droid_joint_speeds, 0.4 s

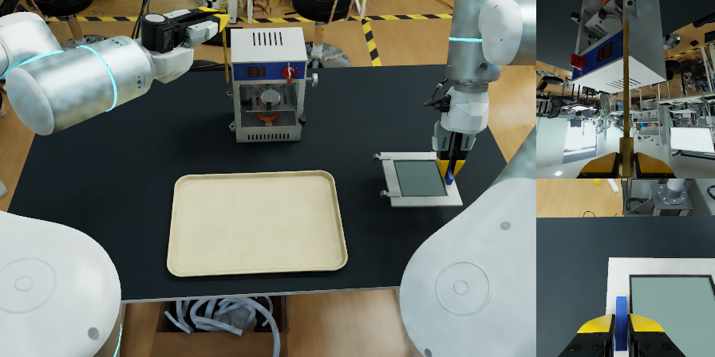R joints -134 52 -39 85 -33 16 -93, 693 -402 81, -51 0 -86, 2 100 -1, 11. L joints 103 61 16 96 125 104 48, 847 86 377, 75 -62 -24, 64 77 -1, 13. Camera 76 26 857, 62 -3 -79, -4 -100 1

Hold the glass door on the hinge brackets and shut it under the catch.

[-0.08, 0.10, 0.06, 0.08, -0.01, -0.04, -0.01, 1.00, 0.00, 0.00, 0.00, 0.00, 0.00, 0.00, 0.00, 1.00]
